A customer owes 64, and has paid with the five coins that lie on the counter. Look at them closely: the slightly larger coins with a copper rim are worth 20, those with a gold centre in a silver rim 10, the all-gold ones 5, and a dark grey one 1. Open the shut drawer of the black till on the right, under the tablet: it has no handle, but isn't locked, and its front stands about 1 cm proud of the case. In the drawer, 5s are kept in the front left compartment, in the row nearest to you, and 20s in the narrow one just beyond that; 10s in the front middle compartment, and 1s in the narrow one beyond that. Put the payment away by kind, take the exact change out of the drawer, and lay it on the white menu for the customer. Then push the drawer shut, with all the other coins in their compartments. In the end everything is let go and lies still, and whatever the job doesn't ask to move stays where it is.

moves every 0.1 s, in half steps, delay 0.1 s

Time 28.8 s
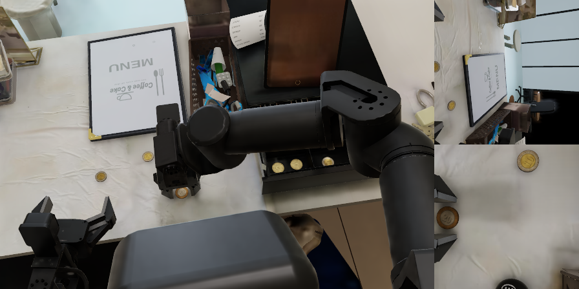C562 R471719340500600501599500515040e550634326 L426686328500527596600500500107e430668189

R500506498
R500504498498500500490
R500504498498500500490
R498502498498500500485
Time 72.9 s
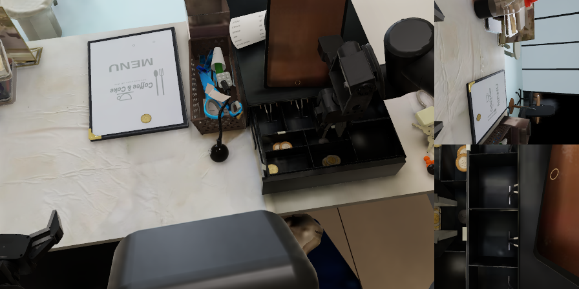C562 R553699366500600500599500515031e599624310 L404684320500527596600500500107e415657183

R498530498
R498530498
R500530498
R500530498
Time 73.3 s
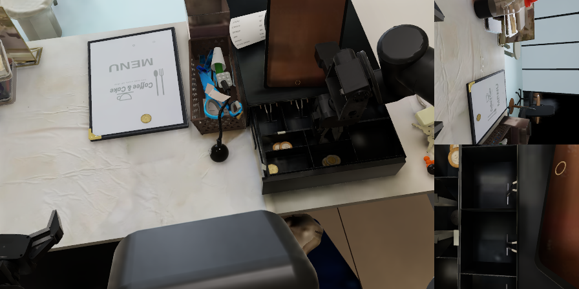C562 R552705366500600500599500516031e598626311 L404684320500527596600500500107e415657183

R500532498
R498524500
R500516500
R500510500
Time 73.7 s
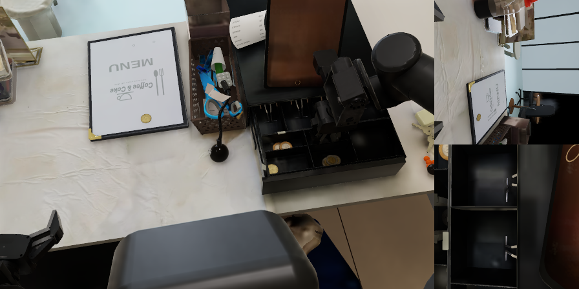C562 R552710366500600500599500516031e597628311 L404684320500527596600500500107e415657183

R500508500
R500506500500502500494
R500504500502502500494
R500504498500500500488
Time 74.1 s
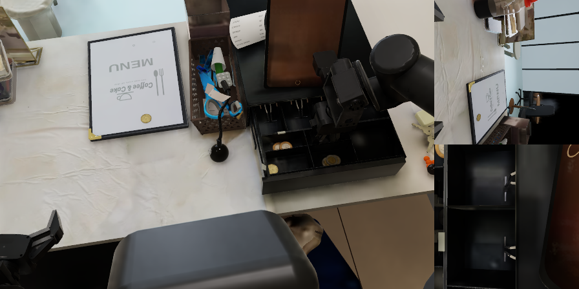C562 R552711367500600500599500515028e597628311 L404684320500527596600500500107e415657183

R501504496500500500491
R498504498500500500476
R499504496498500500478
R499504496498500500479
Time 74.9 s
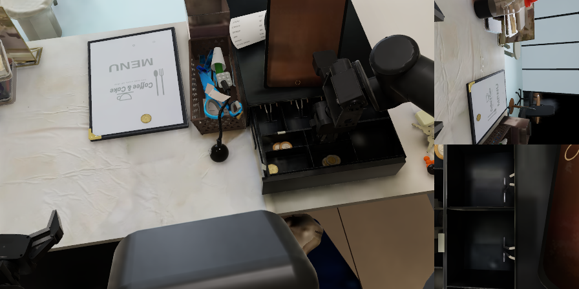C562 R552711367500600501599500515022e597628311 L404684320500527596600500500107e415657183

R503504496
R503504496
R502504498
R502494498
R500482498
R500456500
R500432502
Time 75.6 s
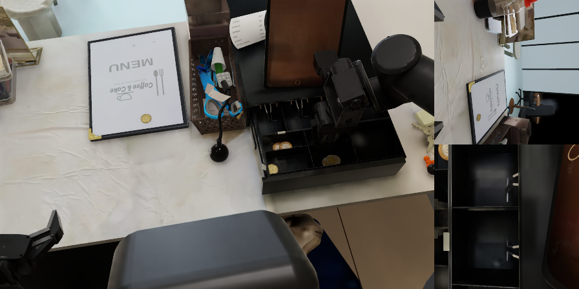C562 R552709366500600499599500515022e597627310 L404684320500527596600500500107e415657183

R501424506
R499426506
R460444497508496501490
R423462490514492502490
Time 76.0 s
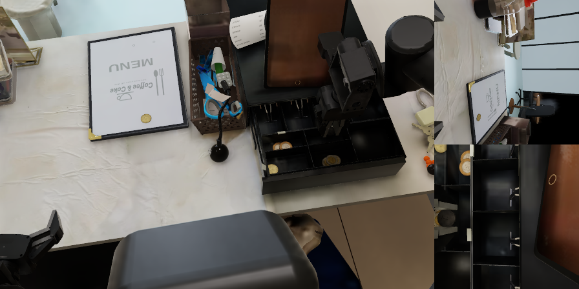C562 R551695366500600501599500515022e599623310 L404684320500527596600500500107e415657183

R386478478516490503490
R372484477520490504490
R363490470519486505490
R367490470519488505490
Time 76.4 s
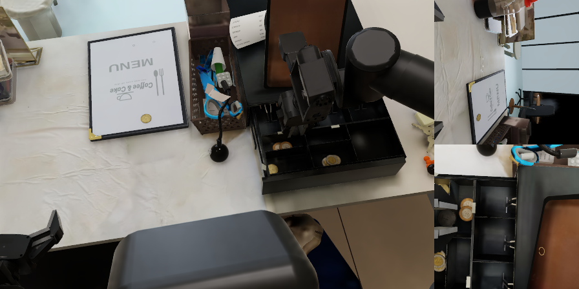C562 R529691362498599513598499520022e596624312 L404684320500527596600500500107e415657183

R367494480519488507490
R370496489519488507490e434508539
R377502508519488505490e426504540
R382506526519488505490
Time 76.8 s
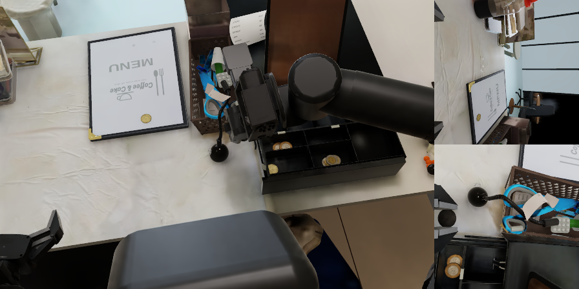C562 R502690360492596527596500528022e585628319 L404684320500527596600500500107e415657183

R388514547519490507490
R391520562519490507490
R396526571519492505490
R397526575521492506490
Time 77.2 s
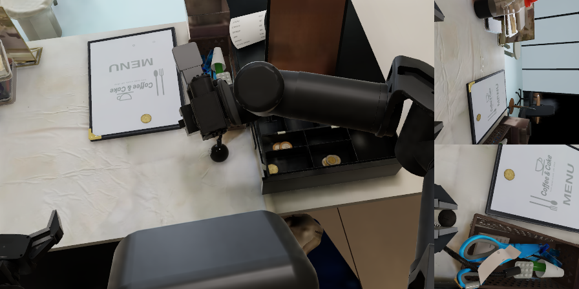C562 R479694370485590540594501535022e567630325 L404684320500527596600500500107e415657183

R404526572519490507490
R410528569517492507490
R445540549512496502490e428522493
R475550528e451528487
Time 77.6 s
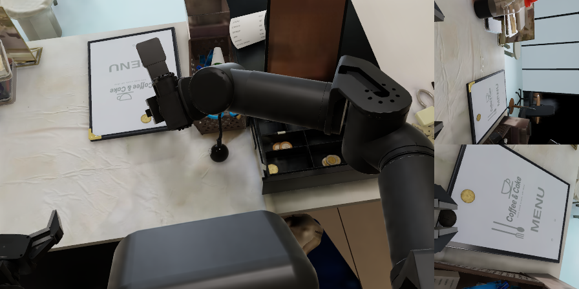C562 R460700384477583550591500542022e548632326 L404684320500527596600500500107e415657183

R491560515
R492556511
R497544506
R500534500
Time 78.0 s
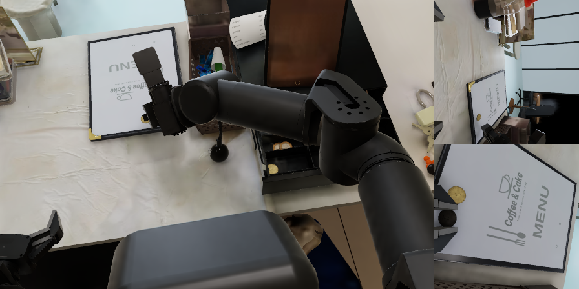C562 R457711388477583551591500542022e541637324 L404684320500527596600500500107e415657183

R500516502
R500506500
hold
hold
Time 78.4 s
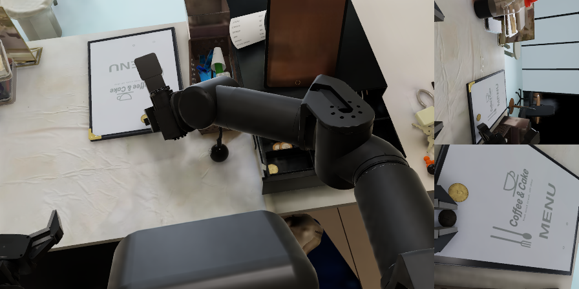C562 R457714388477583551591500542022e540638323 L404684320500527596600500500107e415657183

R500498500500500500514
R500498502500500500512
R500496502500500500510
R500496500
R503474492
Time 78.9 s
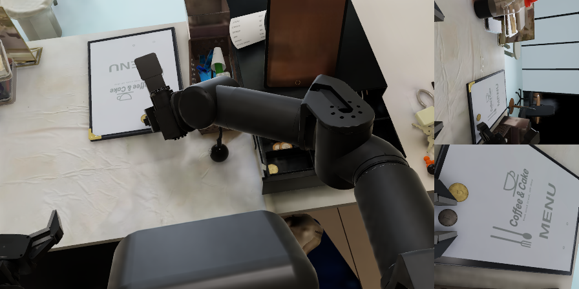C562 R457714388477583551591500542033e541638323 L404684320500527596600500500107e415657183

R507452483
R522440469505502505500
R537444454509504506500
R564456428513506508500
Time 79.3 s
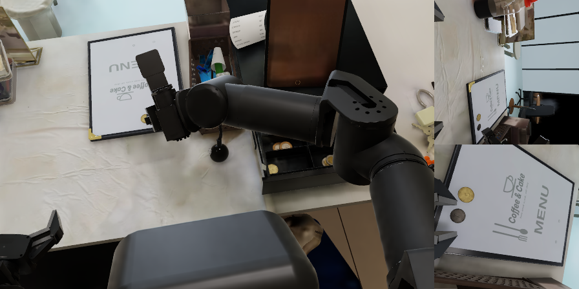C562 R461705383478582553592499540033e550638324 L404684320500527596600500500107e415657183

R577460408519506509500
R585470397519508509500e623548449
R584474395517508509500e609546438
R586488395511510508500
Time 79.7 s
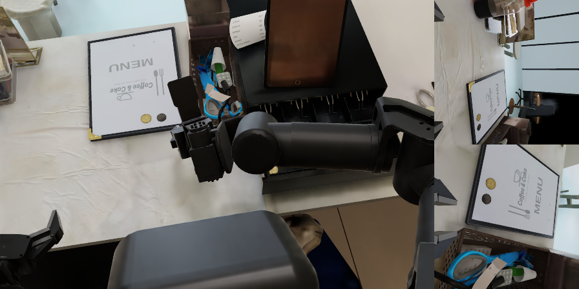C562 R477697366477572566594498534033e573644317 L404684320500527596600500500107e415657183

R588496396511512506500
R588510394508512503500
R586524391504512503500
R589530398504514503500e568526413
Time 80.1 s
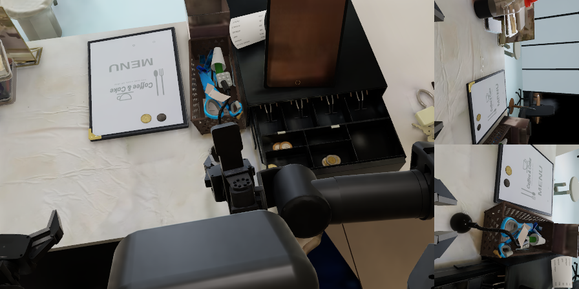C562 R496696347481564575597500525033e591649304 L404684320500527596600500500107e415657183

R591536400502514500500e566522404
R596538428498512500500
R598534454498508500500
R603526490
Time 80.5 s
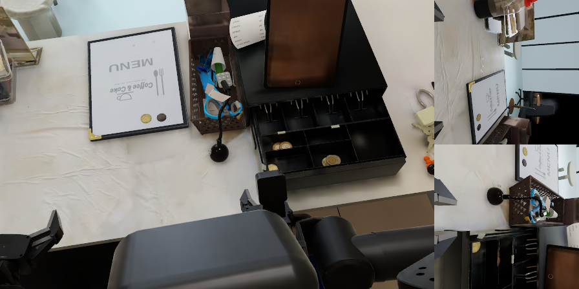C562 R514701331487561578599500517033e605649287 L404684320500527596600500500107e415657183

R606526511
R607520525e556426449
R605520527e545432453
R575512534
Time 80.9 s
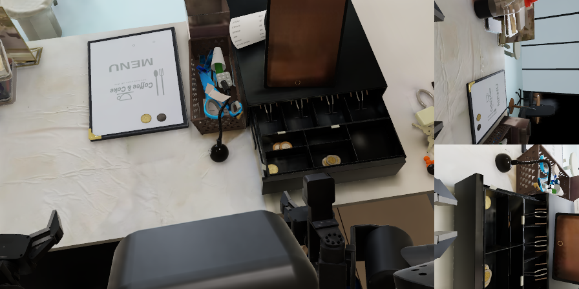C562 R534706333487561578599501516033e617636278 L404684320500527596600500500107e415657183

R544506540
R515498551
R508496560
R497492573
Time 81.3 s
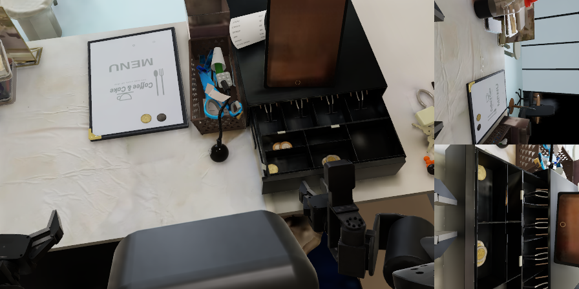C562 R542708340488563577599500516033e619631276 L404684320500527596600500500107e415657183

R493490584
R488488589
R488488589
R488488589
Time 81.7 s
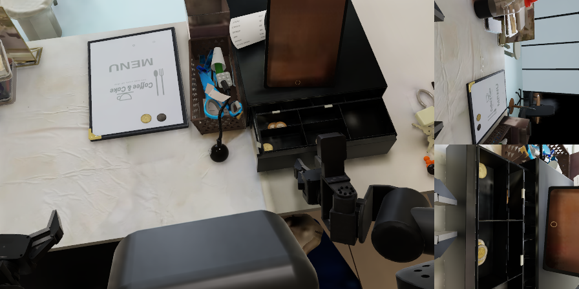C562 R541709355488563577599500516033e617634281 L404684320500527596600500500107e415657183

R488488589
R490488581
R491488576e478524520
R493488560e481522515
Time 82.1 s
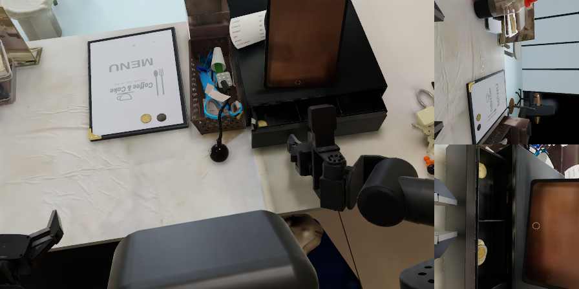C562 R538709370488563577599499516033e612638287 L404684320500527596600500500107e415657183

R496490546
R497496530
R497494528
R498492522
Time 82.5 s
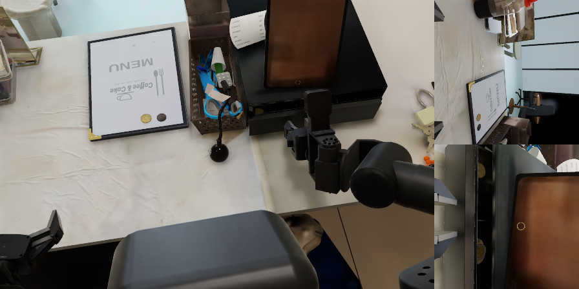C562 R537708378488562577599500516033e610641290 L404684320500527596600500500107e415657183

R499492518
R499492516
R499492518
R500492514
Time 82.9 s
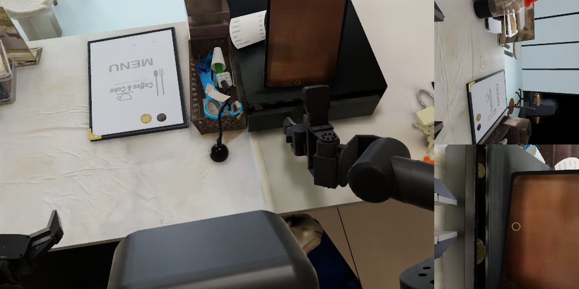C562 R537708380488562577599500516033e609641291 L404684320500527596600500500107e415657183

R500492510
R499494506
R499494506
R499494506
R499494506
R499494504
R499494504
R499494504
R499494504
R499494504
R499496504
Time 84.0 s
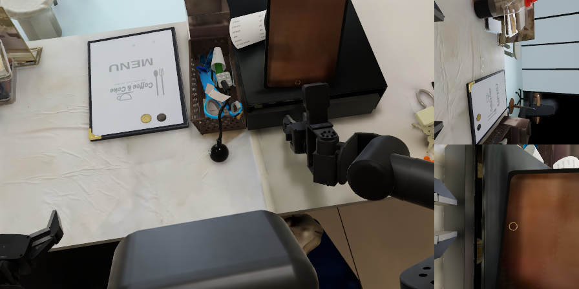C562 R537708381488562578599500515033e608641291 L404684320500527596600500500107e415657183

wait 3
R499498504
R499498506
R499500508
R500500500
R500500500
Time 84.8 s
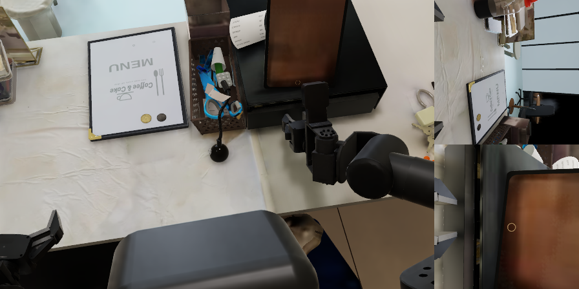C562 R537708381488562577599500515034e608641291 L404684320500527596600500500107e415657183

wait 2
R504490480
R507480461
R510476443498500500511
R509472437496498499511
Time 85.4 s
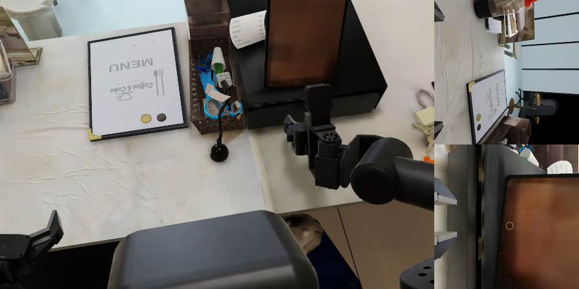C562 R537704377488561579599500515036e611639289 L404684320500527596600500500107e415657183

R508462432496498499538
R511454429498500500533
R509452426498500500540
R511456425498498500536
